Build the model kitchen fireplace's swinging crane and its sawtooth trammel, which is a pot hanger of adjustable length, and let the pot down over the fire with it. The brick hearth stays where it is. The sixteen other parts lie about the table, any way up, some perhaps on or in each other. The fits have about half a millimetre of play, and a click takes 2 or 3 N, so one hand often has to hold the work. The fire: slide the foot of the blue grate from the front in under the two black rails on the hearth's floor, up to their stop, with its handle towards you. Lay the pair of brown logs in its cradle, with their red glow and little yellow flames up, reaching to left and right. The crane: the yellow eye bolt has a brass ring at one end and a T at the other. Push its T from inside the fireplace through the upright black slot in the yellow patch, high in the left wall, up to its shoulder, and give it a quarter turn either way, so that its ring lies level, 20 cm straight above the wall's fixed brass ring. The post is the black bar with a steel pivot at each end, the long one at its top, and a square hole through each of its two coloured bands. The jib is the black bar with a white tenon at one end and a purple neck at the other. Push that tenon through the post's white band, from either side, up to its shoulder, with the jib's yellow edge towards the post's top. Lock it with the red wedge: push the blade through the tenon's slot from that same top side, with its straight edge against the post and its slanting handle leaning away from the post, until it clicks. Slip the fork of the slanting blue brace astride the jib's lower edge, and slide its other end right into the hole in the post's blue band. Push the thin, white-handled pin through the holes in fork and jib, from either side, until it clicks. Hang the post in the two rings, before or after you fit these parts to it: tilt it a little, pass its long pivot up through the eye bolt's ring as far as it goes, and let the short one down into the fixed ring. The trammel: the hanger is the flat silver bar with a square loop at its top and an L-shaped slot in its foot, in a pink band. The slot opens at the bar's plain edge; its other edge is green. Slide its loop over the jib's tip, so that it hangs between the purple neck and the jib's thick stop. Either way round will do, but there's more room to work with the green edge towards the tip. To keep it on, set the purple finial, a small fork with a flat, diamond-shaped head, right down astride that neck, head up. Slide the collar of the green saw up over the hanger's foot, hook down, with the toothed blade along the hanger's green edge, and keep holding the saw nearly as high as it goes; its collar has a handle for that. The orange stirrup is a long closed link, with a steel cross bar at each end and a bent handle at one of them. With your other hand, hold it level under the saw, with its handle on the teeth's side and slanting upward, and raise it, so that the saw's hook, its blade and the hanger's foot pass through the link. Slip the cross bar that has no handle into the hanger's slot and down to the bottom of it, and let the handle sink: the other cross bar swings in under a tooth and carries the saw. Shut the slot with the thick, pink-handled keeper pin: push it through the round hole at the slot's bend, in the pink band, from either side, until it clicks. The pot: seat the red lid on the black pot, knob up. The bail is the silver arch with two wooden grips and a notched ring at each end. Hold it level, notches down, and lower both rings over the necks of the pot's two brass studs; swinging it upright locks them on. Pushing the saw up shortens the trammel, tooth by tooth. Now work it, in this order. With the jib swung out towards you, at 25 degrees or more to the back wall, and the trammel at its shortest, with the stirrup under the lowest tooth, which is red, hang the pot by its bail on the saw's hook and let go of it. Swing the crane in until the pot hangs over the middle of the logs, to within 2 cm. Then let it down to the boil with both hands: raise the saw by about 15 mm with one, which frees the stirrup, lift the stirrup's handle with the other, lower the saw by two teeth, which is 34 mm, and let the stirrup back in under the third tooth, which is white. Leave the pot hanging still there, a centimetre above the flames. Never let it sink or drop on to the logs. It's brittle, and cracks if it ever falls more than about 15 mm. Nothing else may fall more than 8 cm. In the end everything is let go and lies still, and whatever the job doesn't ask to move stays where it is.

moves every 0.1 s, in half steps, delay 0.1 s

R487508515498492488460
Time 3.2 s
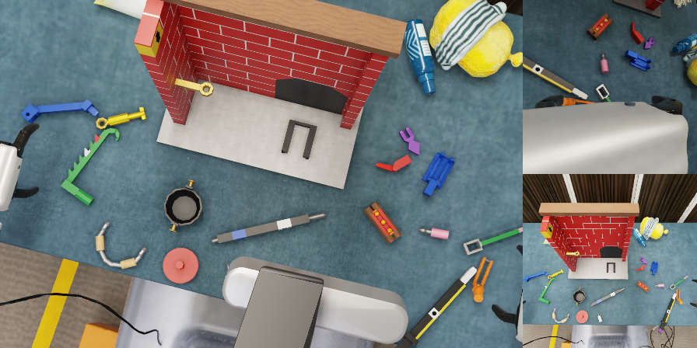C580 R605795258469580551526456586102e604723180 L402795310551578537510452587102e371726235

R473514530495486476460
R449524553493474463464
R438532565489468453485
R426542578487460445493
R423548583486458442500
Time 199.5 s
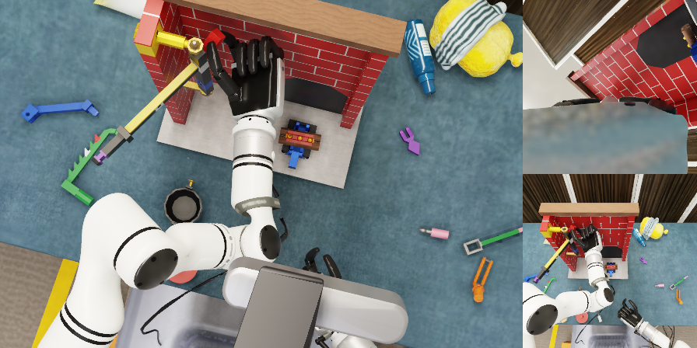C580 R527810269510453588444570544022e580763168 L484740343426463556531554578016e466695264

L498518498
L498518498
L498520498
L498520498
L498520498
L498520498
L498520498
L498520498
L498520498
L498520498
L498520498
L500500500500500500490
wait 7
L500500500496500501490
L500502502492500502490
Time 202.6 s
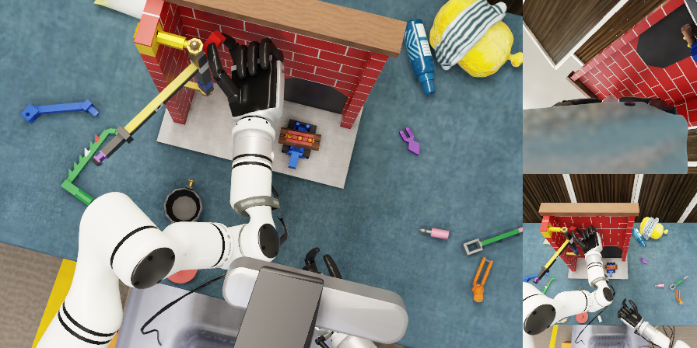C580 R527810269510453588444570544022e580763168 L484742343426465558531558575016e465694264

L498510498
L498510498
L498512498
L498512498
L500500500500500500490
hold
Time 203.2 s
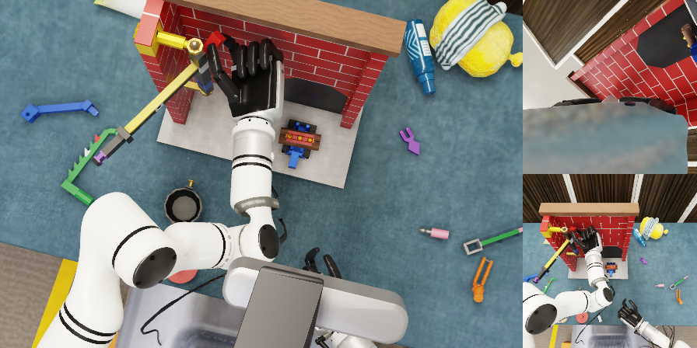C580 R527810269510453588444570544022e580763168 L484742343426464557531557576016e466695264

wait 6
L500496500500500500514
L500492502502500500500
L500492500502500500509
L500492500
L502492500502500502508
L502492500502500502508
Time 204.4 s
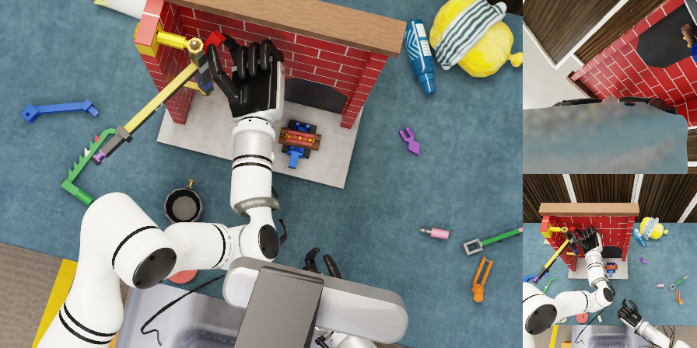C580 R527810269510453588444570544022e580763168 L484743343426465558531558575019e466695264

L514498489504500501506
L529506480
L539512472500500500500
L541512469
L531506469489494494500
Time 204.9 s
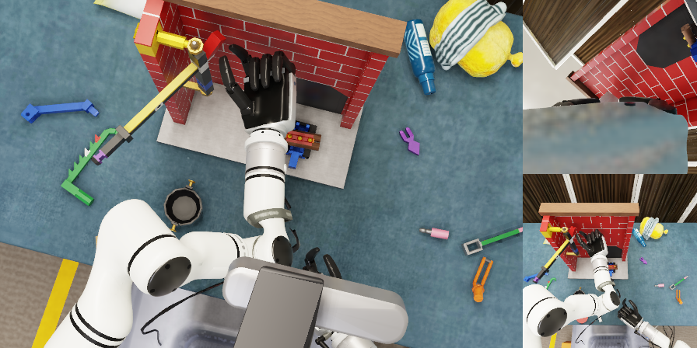C580 R527810269510453588444570544022e580763168 L490745338427464558531558575022e469697262

L520504469478492490500
L511492471463488477500
L503488473453486469500
L493478475447488458500
L481478477444490452500
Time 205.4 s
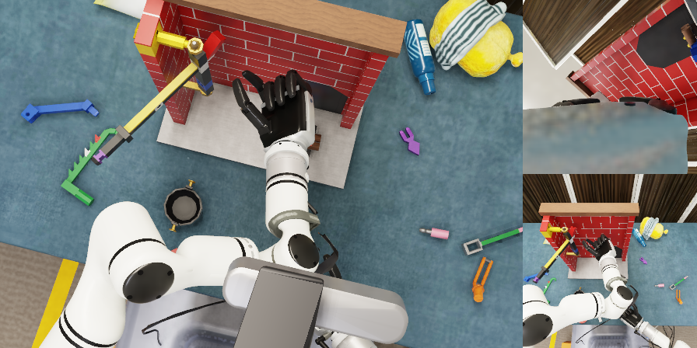C580 R527810269510453588444570544022e580763168 L494748330419495558536574557022e464689261

L469474480443492448500
L461474479444496446500
L447472480446500445500
L438470478448502445500e329500501
L425472474450506443500
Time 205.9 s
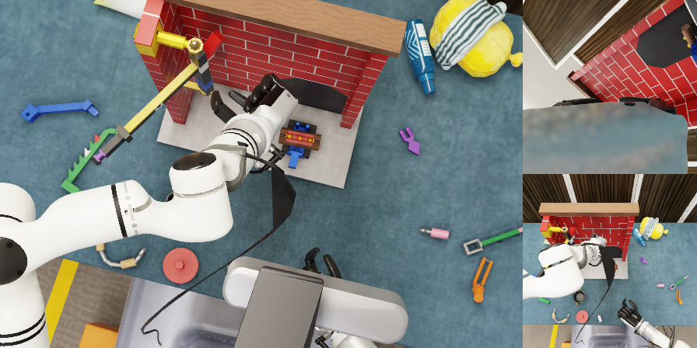C580 R527810269510453588444570544022e580763168 L486744323431557544569571517022e431678264

L415474470450510443500
L397478465452512444500
L390484461452516444500
L388494459456518452500
L394500458461522457500
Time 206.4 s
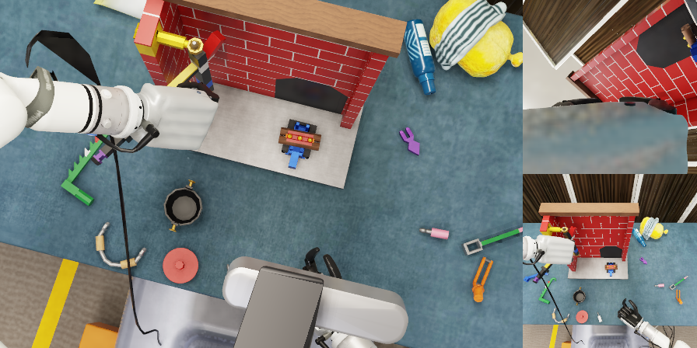C580 R527810269510453588444570544022e580763168 L466739313474594520593530480022e397689261

L411508461471522467500
L426516468476518474500
L455520476487512484500
L473522485492508491500
L486512493497504496500
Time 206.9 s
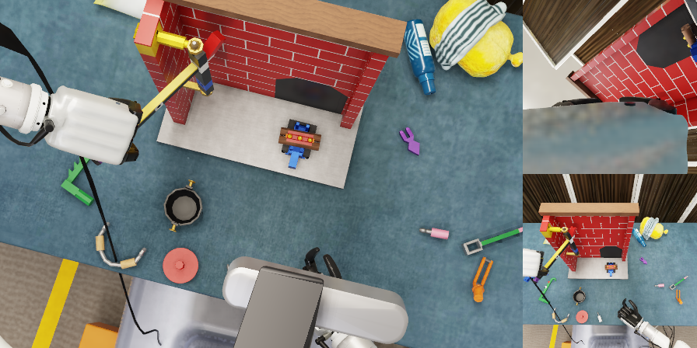C580 R527810269510453588444570544022e580763168 L448742306499600503593502463023e392702263

L493506497
L496502499
L496500499
L495500497
L495500497
L496500499
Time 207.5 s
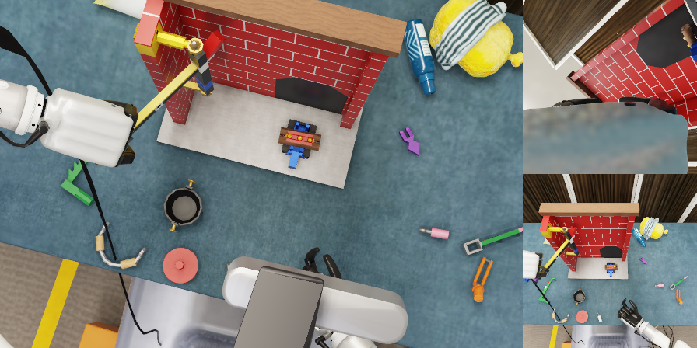C580 R527810269510453588444570544022e580763168 L447743305500600501593500462023e392704264

hold
hold
L497502496
L497502496
hold
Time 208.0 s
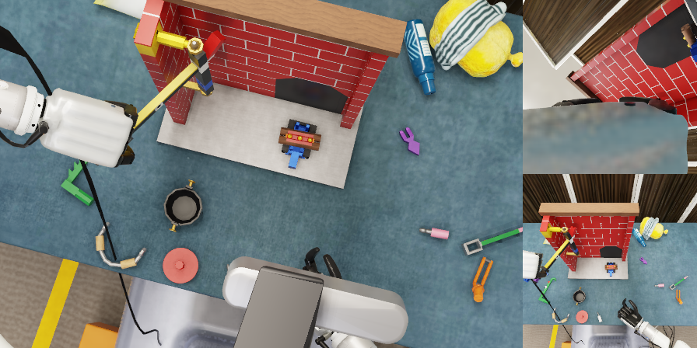C580 R527810269510453588444570544022e580763168 L447743305500600501592500462023e392704264

hold
hold
L498516500
L498532500
L498540498
L498540498
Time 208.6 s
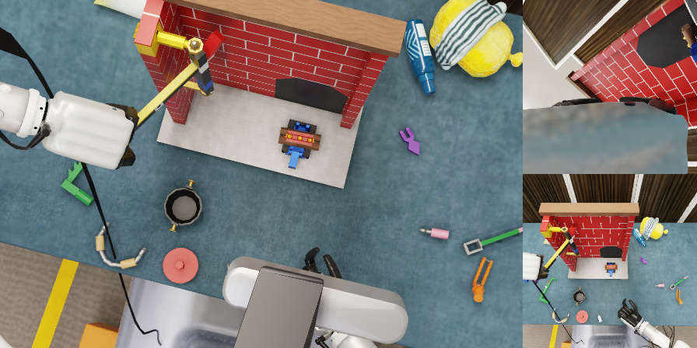C580 R527810269510453588444570544022e580763168 L447746305500600502592501462023e391705263

L505524493498496500500
L511510485498494500500
L519500482500492500500
L523500481500490500500
L534500475500486500500
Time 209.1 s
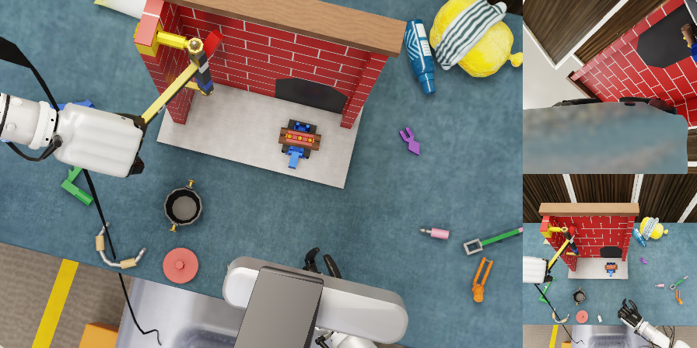C580 R527810269510453588444570544022e580763168 L450751303499600501594501466023e386707258

L545500469500484500500
L557500466502482500500e467498456
L565500467502478500500e474498460
L545498479504486499500
L544500485502486500500
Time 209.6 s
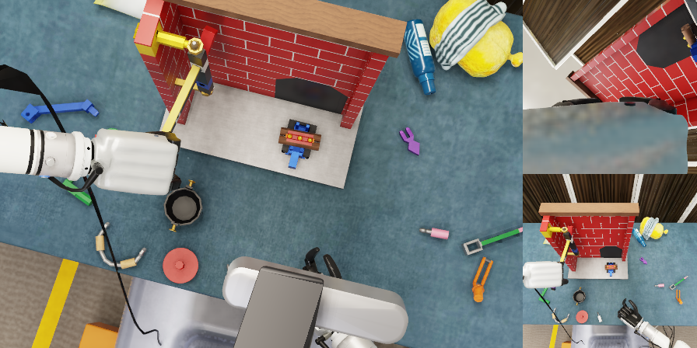C580 R527810269510453588444570544022e580763168 L462751295500600500598500481023e379705249

L556502487500480500500
L546502487502486502500
L547502493502486502500
L561502498502480502500
L548500495502488502500
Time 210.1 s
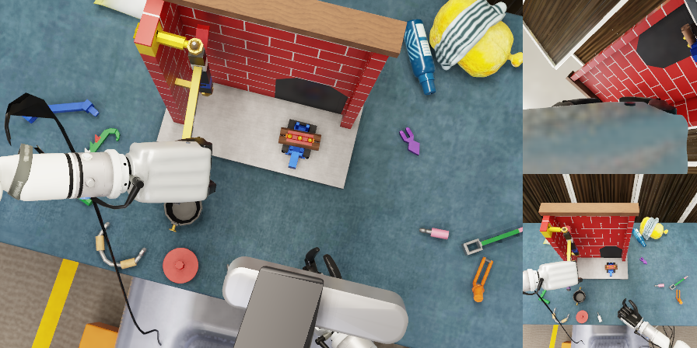C580 R527810269510453588444570544022e580763168 L475751293500600500600500497023e380699247

L549500500502488502500
L561502508500480500500
L548498505504488501500
L547500511504488501500
L561502518502480502500
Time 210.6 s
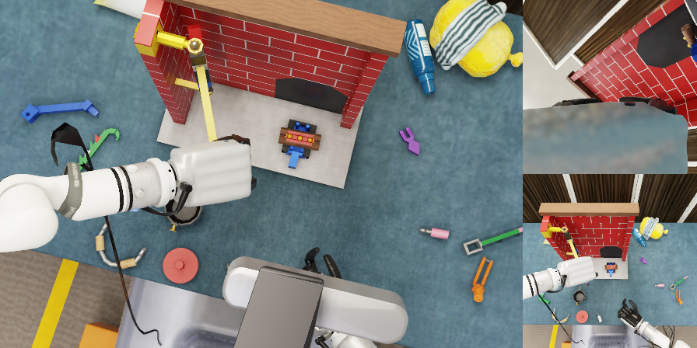C580 R527810269510453588444570544022e580763168 L488751294500600500599500511023e389687251

L546498515504488501500
L538496519507490503500
L541500522500486502500
L539494521504488501500
L531496520502490500500
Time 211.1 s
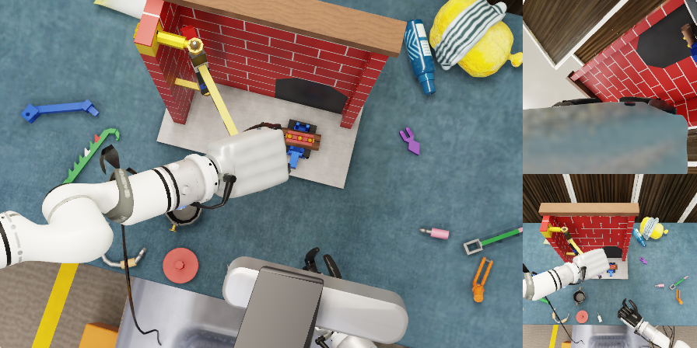C580 R527810269510453588444570544022e580763168 L499751298499600500597501524023e406674254

L526498519502490500500
L524498518500492500500
L516500509
L512500508500496500500
L512500508
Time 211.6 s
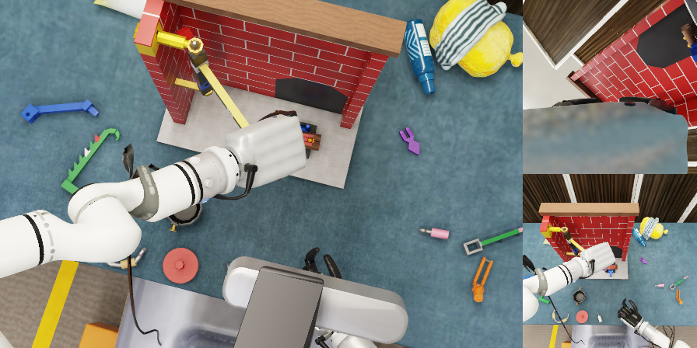C580 R527810269510453588444570544022e580763168 L504751301499600501595501530023e416669255

L514498509500494500500
L510500508e525490495
L510500508
L511500512504498501500
L510500510
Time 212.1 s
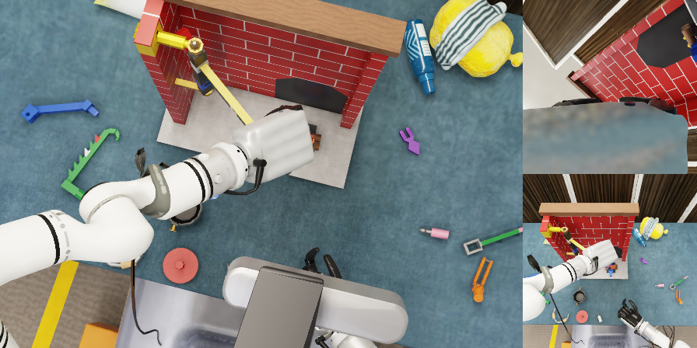C580 R527810269510453588444570544022e580763168 L507751303499600501594501534023e421668254

L507500505
hold
hold
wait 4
L495500497498502500500
L492500491498506500500
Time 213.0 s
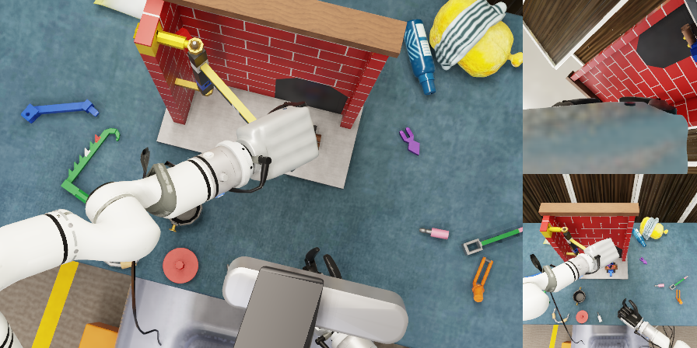C580 R527810269510453588444570544022e580763168 L508751304499600501594500534023e423667254

L493480495
L496462499
L500446502502500498515
L502444502502500498515
L488450500500494498510
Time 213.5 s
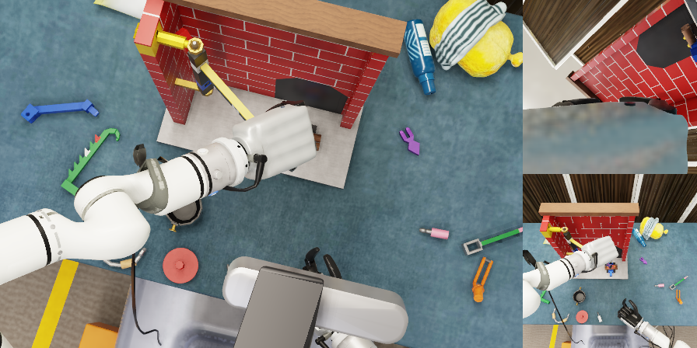C580 R527810269510453588444570544022e580763168 L507744303499600500595501532031e418666251

L473458499500490498505
L444484503497482496500
L423510503495474495500
L401536514495468493500
L394548519495468493500
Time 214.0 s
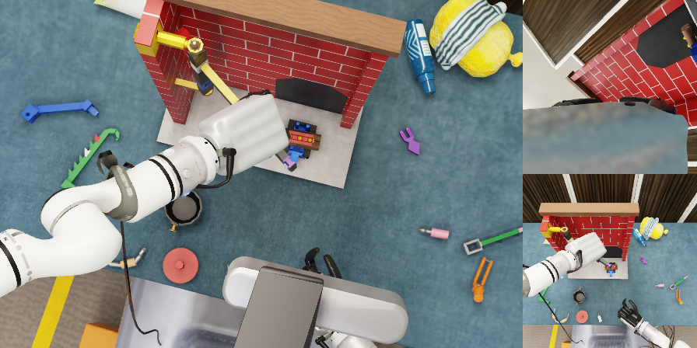C580 R527810269510453588444570544023e580763168 L495740304503600498589498546035e413663243

L387562525493468493500
L389566526495468493500
L394570529495470495500e478518514
L396572531495472495500
L396576533495474497500
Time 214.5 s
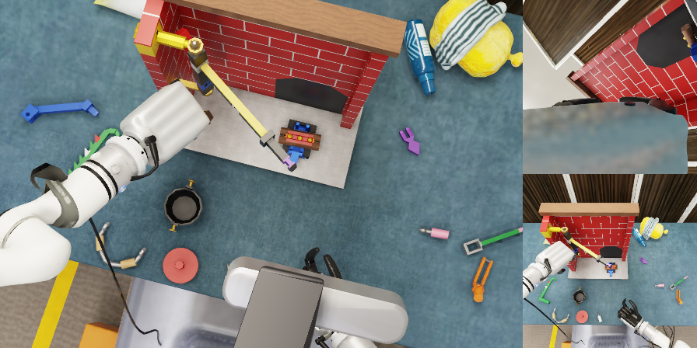C580 R527810269510453588444570544023e580763168 L469755311510599495573496568035e405666243

L399578534495474495500
L402580538495474495500
L402580540495474495500
L406584541495476495500
L406584541495478497500
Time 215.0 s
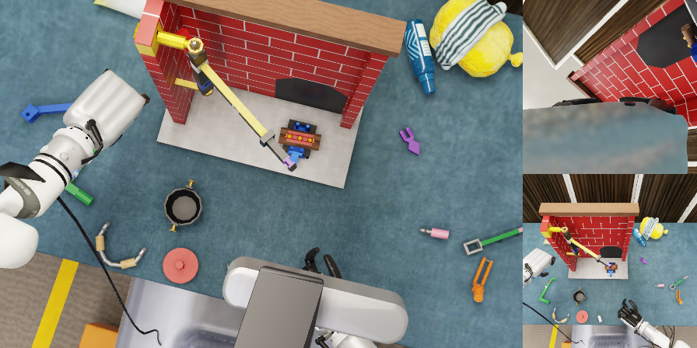C580 R527810269510453588444570544023e580763168 L444774321516599494556496583035e399677253

L411586542495478497500
L413588544495478497500
L417590543495480497500e467586521
L419592545496482499500e469592516
L423596544495482497500
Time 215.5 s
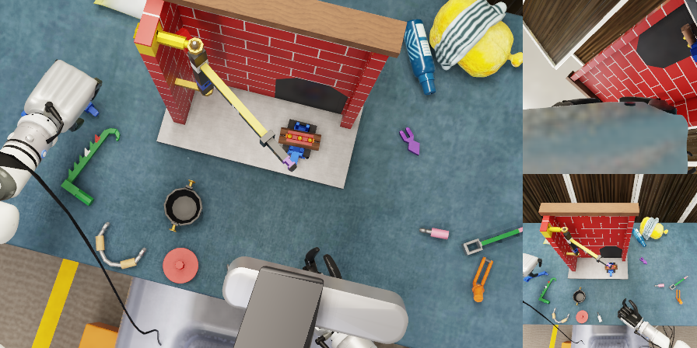C580 R527810269510453588444570544023e580763168 L423795332520598494540498592035e392696260

L429598545497482496500
L438594539498484498500
L452588534496488499500
L466576525498492498500
L475566519498494500500
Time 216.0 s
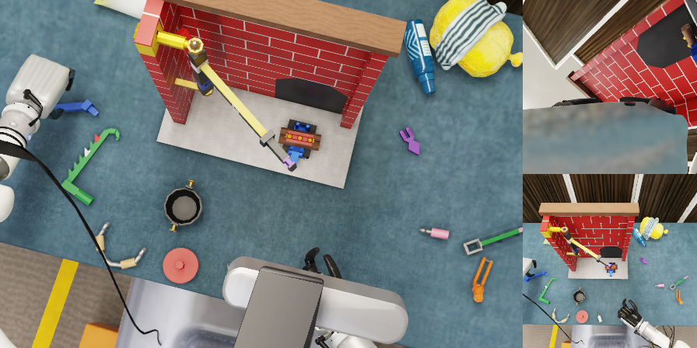C580 R527810269510453588444570544023e580763168 L407817343524597494527499596035e391718264

L489550508
L496538503
L500520498
L498508498
hold
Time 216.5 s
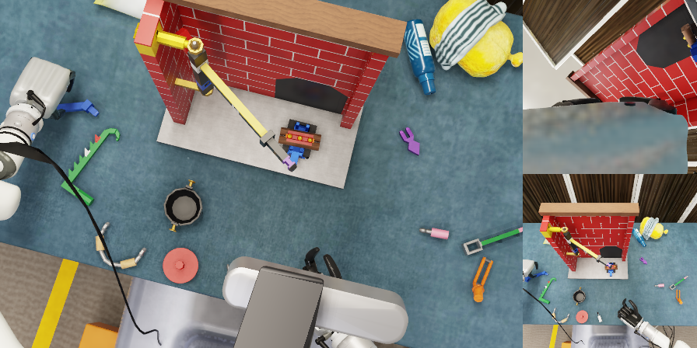C580 R527810269510453588444570544023e580763168 L406826345524597494525500597035e393728264

hold
hold
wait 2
L504514497
L505528497
L509532494
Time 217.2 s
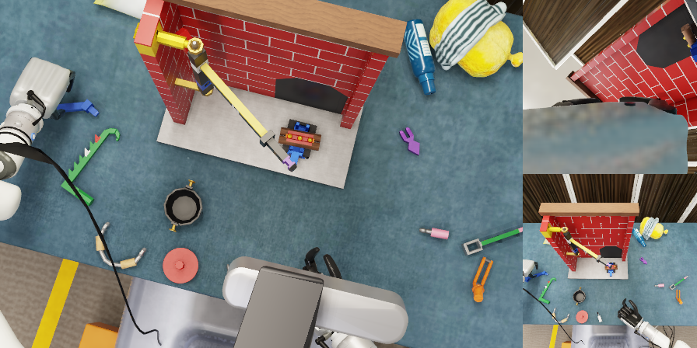C580 R527810269510453588444570544023e580763168 L406828345524597494525500597035e393730264

L507526496
L506520499
L502512500
L502510500
L502512500
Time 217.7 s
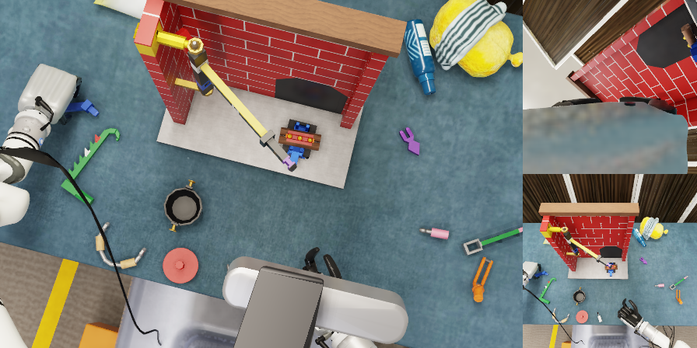C580 R527810269510453588444570544023e580763168 L407833344524597494525500597035e395735264

L504514499
L504510497
L502504500500500500495
L500502500500500500495
L500502502500500500489
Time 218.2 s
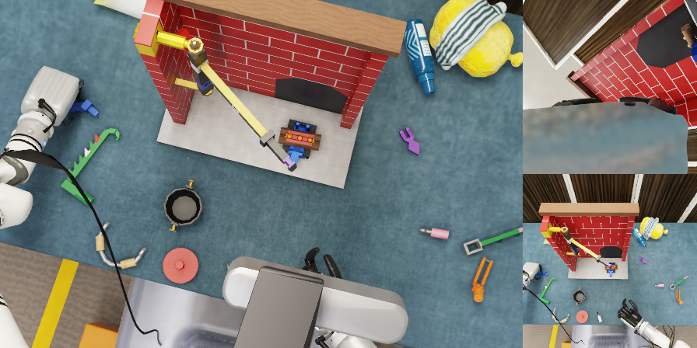C580 R527810269510453588444570544023e580763168 L407835343524597494525500597035e396738264

L502504500500500500491
L502504500500500500487
L502504502500500500492
L500500502500500500482
L502500500500502500486
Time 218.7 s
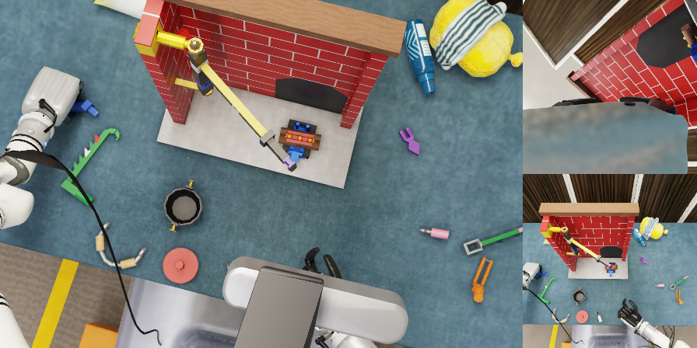C580 R527810269510453588444570544023e580763168 L408836343524597493524501597016e396738263

L502500500500502500489
L500500500500500500489
L500500502500500500489
hold
hold
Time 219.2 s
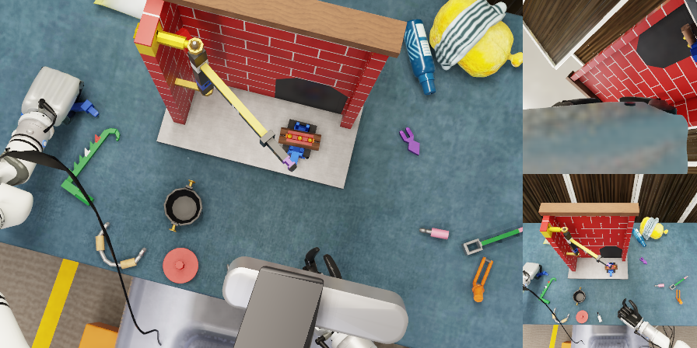C580 R527810269510453588444570544023e580763168 L407836343524597493525501597014e396738263

hold
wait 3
L502480500
L502460498502500500490
L503434485515512495490
L507422466525524491490
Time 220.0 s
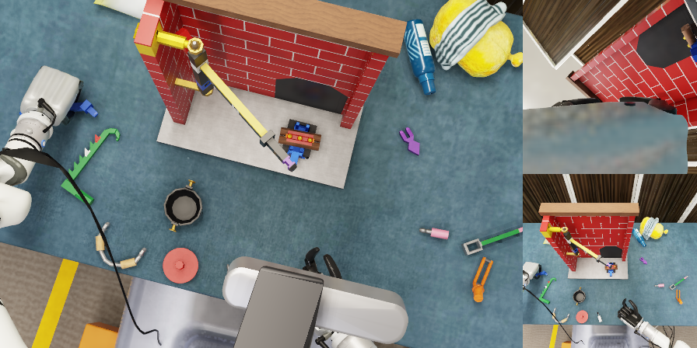C580 R527810269510453588444570544023e580763168 L408832343524597494527499596014e394734263

L509424435528544498490
L518422419531560504490
L526428415531566512490
L529434419530568516490
L536436426528568519490
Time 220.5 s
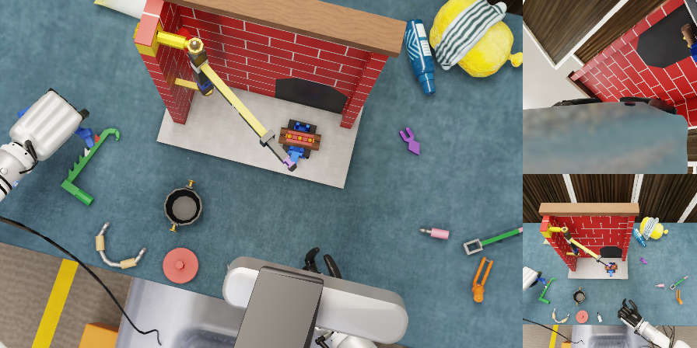C580 R527810269510453588444570544023e580763168 L415814326521597508568480571014e384725257

L533438430529566523490e488460490
L538440437529564523490e493452497
L544442442529564525490
L551444447530564527490
L553446451530564527490
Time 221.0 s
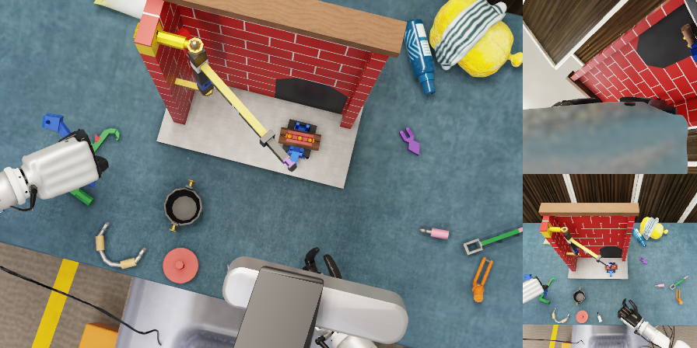C580 R527810269510453588444570544023e580763168 L425800308509597524598488515014e384714257

L555448457532562526490
L556450462534560528490
L561454469534558528490
L565454477536558529490
L569456486540558529490
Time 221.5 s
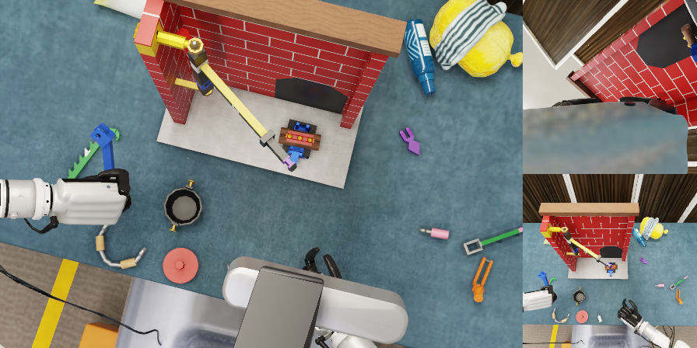C580 R527810269510453588444570544023e580763168 L439789298505587549591517462014e391697260

L570458492542558526490
L576462505545556524490
L582464512547554523490
L551478510529532513490
L519488504509510502490
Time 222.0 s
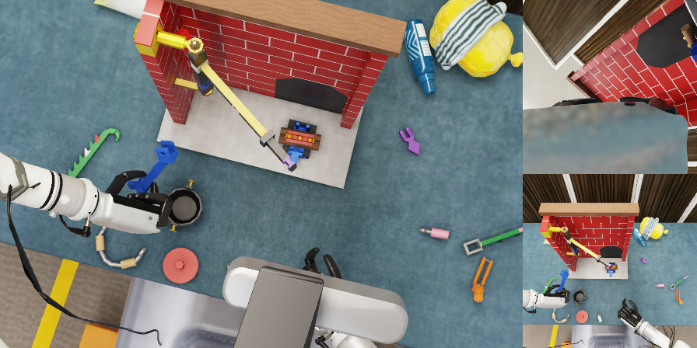C580 R527810269510453588444570544023e580763168 L457781298517566573558553438014e402682260

L500498500
hold
hold
L536490517522522506490
L572480535544544514490
L599476556555550509490
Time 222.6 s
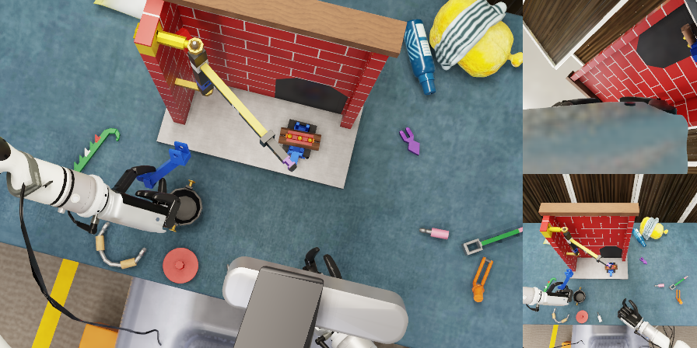C580 R527810269510453588444570544023e580763168 L461779301523558578548563439014e405681261

L602480570556548505490
L587490579549538500490
L579494578540532496490
L558498568529522492490
L548496558523516491490
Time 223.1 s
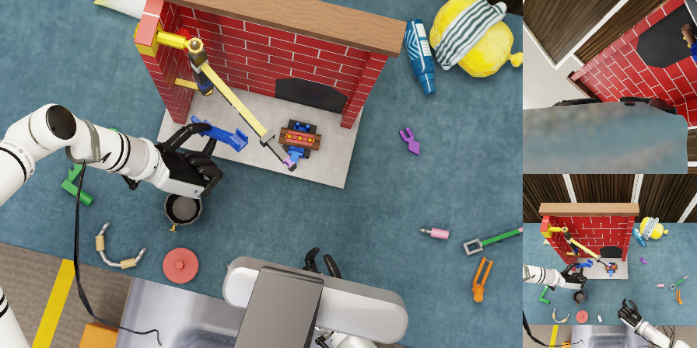C580 R527810269510453588444570544023e580763168 L483776318551524583528586458014e414686268

L528496539513508493490
L518492529507506495490
L509494513
L503498504
hold
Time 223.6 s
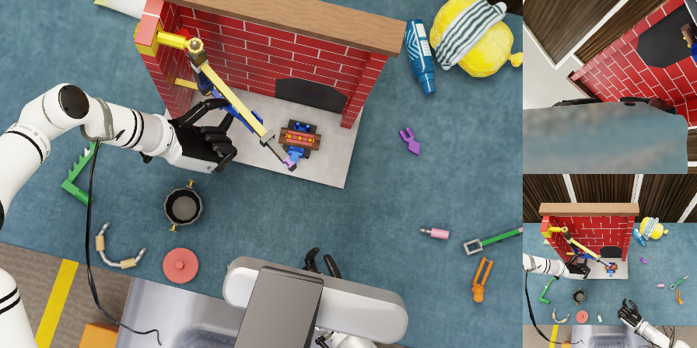C580 R527810269510453588444570544023e580763168 L489774326557514581529589465014e417692272

hold
L497496496500504500490
L495490495498506498490
L496490499
L496490503
L498488502
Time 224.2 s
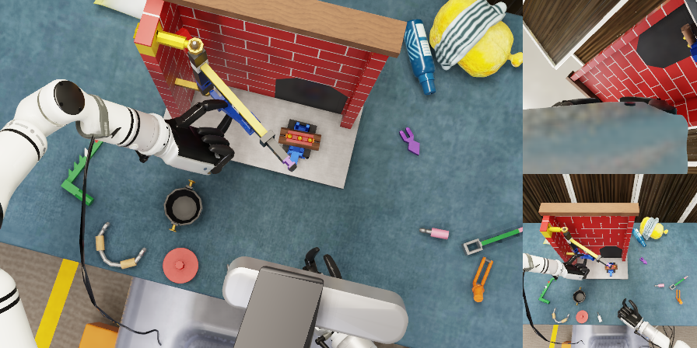C580 R527810269510453588444570544023e580763168 L488773325560514579529588462014e416692272

L499484504
L499482504
L498486502
L498486502
L498484502
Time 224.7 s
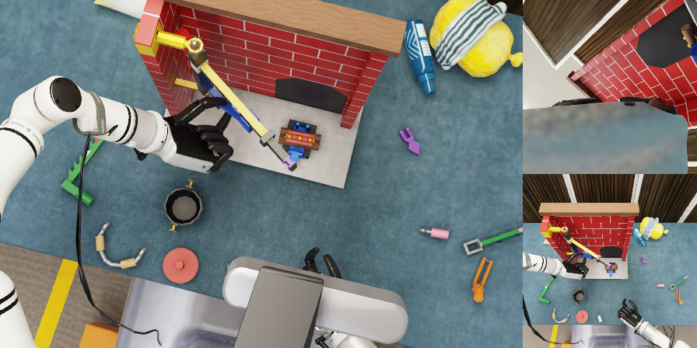C580 R527810269510453588444570544023e580763168 L488770326560514579529588463014e416691271

L500484500
L500490502
L498496502
hold
hold
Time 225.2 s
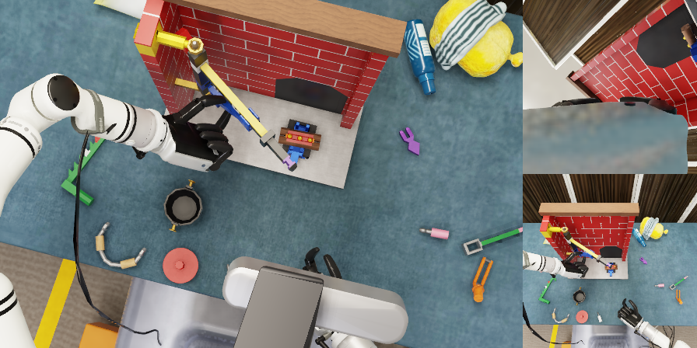C580 R527810269510453588444570544023e580763168 L488768325560514579529588463014e416690270

L495498505
L491498508
L492498510
L491500508
L492500510
L490500512
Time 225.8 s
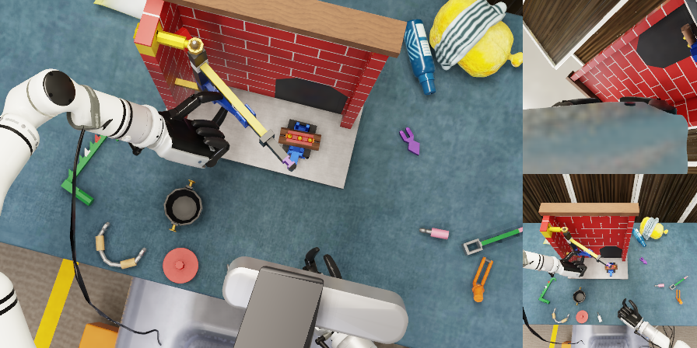C580 R527810269510453588444570544023e580763168 L486768327560514579529588463014e416690271

L489500515
L488500513
L490500510
L492500510
L492500510502496500490
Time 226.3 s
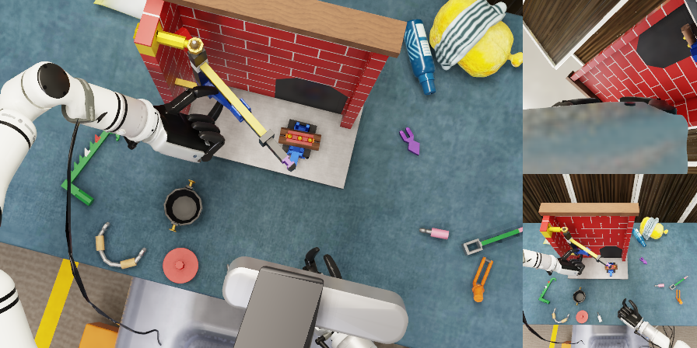C580 R527810269510453588444570544023e580763168 L484768329560514579529588462014e416692272

L491500508
L493500507
L493500507
L492500510
L492500510
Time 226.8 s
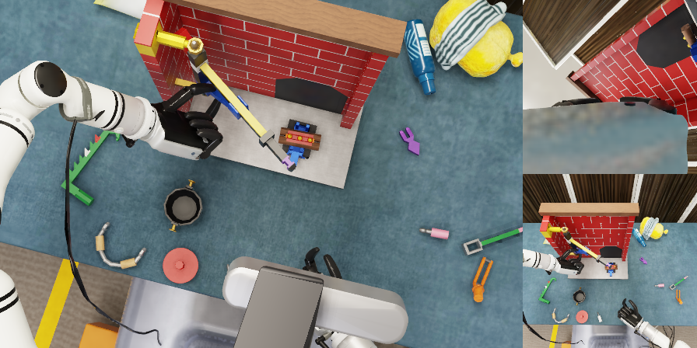C580 R527810269510453588444570544023e580763168 L484768330559513579529588463014e416693272

L493500507
L493500507
L493500507
L493500507
L493500507
L493500507
L493500507
R494504501489500504518 L493500507
R488506502477500509518 L493500507
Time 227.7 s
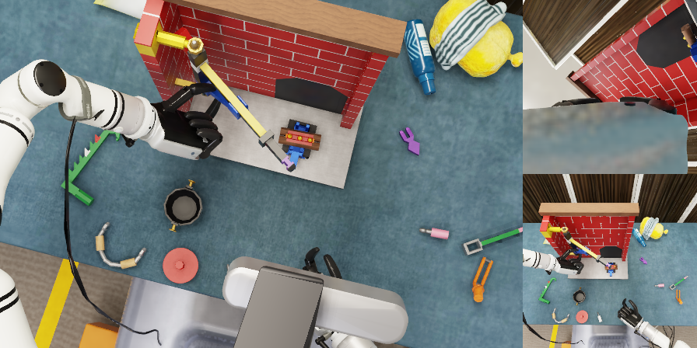C580 R527810269510454588444571543026e581762169 L483768330560513579530588463014e416693272

R475510499464498513512 L493500507
R469518496454496515505 L493500507
R458522486444496517500 L493500507
R453526481438496518500 L493500507
R443524471436494519500 L493500507
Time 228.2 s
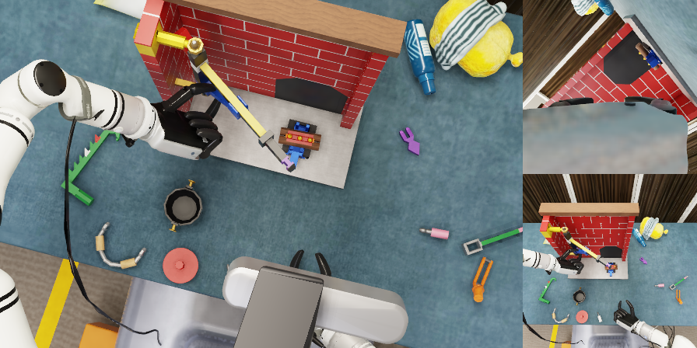C580 R521815268515495599433573514036e591755180 L483768330560513579530588463014e416693272

R442522467436494519500 L493500507
R437518462435494521500 L493500507
R435516458437494521500 L493500507
R432514456438494518500 L493500507
R430512455439496520500 L493500507
